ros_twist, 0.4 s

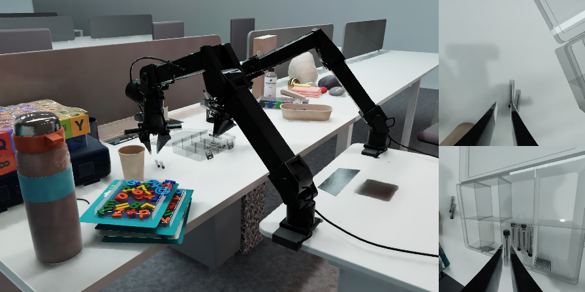R 437 26 58, 26 42 -87, -5 -89 -45, 8. L 511 243 49, 23 -12 -97, -51 -86 -1, 19. Camera -282 964 465, 56 -75 -36, -80 -60 0

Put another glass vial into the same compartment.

right_twist: {linear: {x: 0.000, y: 0.000, z: 0.000}, angular: {x: 0.01, y: 0.01, z: -0.01}}
right_gripper: {position: 0.002}
left_twist: {linear: {x: 0.000, y: 0.000, z: -0.001}, angular: {x: 0.00, y: 0.00, z: 0.00}}
left_gripper: {position: 0.019}
